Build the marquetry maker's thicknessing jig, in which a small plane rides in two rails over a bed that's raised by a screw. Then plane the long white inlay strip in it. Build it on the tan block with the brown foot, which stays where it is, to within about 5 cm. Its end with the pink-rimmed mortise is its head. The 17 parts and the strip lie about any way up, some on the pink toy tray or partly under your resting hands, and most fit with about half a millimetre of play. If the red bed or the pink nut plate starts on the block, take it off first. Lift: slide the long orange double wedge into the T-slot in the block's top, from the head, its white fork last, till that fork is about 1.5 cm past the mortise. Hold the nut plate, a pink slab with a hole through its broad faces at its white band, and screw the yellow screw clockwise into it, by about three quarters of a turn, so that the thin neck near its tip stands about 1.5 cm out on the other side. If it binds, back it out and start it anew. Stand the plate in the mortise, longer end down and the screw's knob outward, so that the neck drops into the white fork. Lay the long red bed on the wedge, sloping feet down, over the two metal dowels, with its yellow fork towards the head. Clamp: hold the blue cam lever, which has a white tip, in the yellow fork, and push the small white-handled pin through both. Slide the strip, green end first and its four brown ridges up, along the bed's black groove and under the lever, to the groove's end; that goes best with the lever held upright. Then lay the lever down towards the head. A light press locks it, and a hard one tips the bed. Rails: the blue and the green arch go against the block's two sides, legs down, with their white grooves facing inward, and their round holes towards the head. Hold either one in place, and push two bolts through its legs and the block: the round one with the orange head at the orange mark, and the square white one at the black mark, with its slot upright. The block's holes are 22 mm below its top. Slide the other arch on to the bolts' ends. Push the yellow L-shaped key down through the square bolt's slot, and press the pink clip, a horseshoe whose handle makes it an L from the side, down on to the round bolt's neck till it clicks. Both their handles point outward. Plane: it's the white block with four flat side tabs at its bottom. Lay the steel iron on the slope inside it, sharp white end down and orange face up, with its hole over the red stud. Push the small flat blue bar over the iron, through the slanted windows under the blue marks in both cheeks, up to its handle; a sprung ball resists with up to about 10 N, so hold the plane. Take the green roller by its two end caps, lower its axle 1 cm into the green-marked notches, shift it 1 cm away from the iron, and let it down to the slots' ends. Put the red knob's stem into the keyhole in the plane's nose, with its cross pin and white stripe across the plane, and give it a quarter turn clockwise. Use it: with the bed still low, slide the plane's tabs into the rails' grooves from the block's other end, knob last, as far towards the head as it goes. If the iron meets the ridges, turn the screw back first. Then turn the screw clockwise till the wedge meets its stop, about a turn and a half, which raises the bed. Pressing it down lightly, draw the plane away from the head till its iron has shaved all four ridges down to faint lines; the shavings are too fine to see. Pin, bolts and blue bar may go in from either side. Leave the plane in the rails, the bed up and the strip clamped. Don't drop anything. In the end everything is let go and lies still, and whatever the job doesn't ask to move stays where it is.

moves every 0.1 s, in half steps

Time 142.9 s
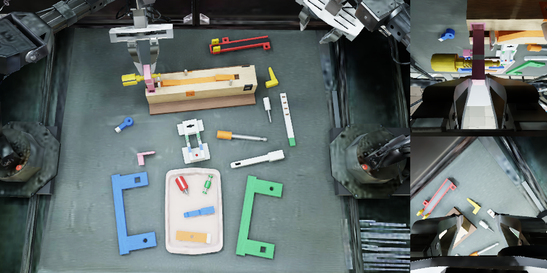C575 R562691367498600509421493561045 L462709347507568427401499489016

L499512497
L500508500
L501504498
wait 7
L500504500
L500506500
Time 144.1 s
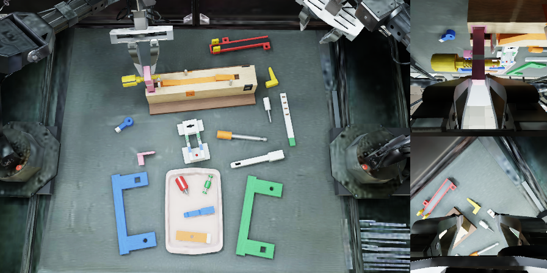C575 R562691367498600509421493561045 L462711347507568427401498489016

L500508500
L500506500
L500508500
L500508500
L500506500
